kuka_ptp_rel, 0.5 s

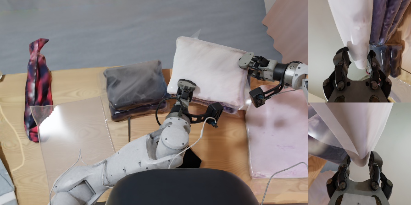R joints -37 -29 50 -73 -140 -20 -57, 547 -319 264, 47 70 -53, 29 44 85, 57. L joints 49 -90 -28 -101 119 -37 -68, 466 -108 264, 83 -28 -49, -46 15 -87, 54. Camera 180 10 1051, 30 -1 -95, -4 -100 0

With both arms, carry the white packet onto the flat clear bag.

R: PTP_REL {A1 -9.03, A2 4.12, A3 2.57, A4 -17.13, A5 6.34, A6 -4.60, A7 12.86}
R: GRIP(18.1)
L: PTP_REL {A1 6.42, A2 11.71, A3 -0.91, A4 -14.92, A5 -1.02, A6 -0.96, A7 -1.51}
L: GRIP(16.1)
